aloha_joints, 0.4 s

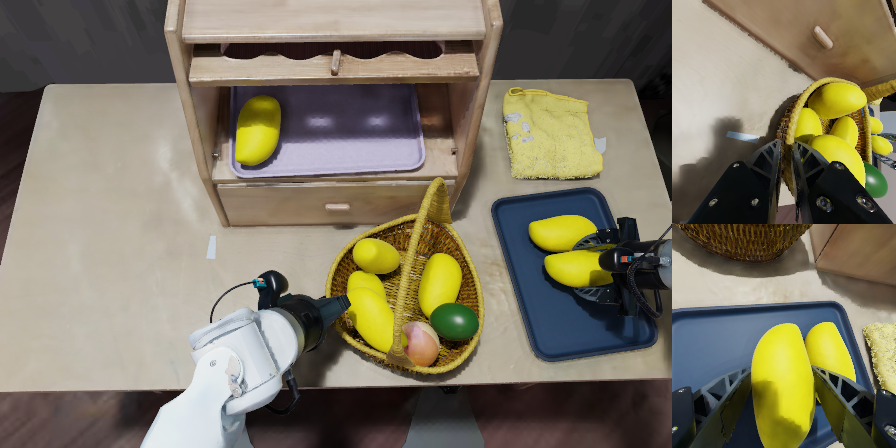R joints -43 -20 21 -65 16 -17 56, 436 -416 45, 23 41 -88, 97 -6 23, 59. L joints 96 -78 -65 -121 -94 36 68, 359 -1 78, 45 -42 -79, 24 -80 56, 11. Camera 149 1 870, 41 -1 -91, -1 -100 1
[1.680, -1.369, -1.128, -2.106, -1.638, 0.629, 1.195, 0.13, -0.750, -0.348, 0.368, -1.133, 0.272, -0.300, 0.982, 0.72]

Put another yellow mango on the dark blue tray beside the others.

[1.680, -1.369, -1.128, -2.106, -1.638, 0.629, 1.195, 0.00, -0.763, -0.371, 0.358, -1.108, 0.257, -0.306, 0.964, 0.88]
